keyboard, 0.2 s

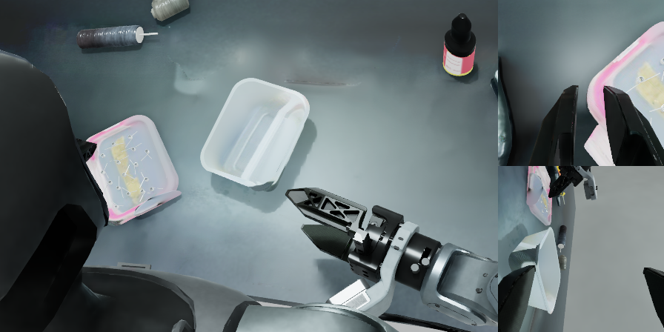R -86 598 190, -88 5 47, 0 -99 11, 81. L -395 702 339, 22 77 60, 94 1 -35, 19. Camera 715, -22 90 37, 97 23 0

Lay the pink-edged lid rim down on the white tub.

L> r9 w6 i1
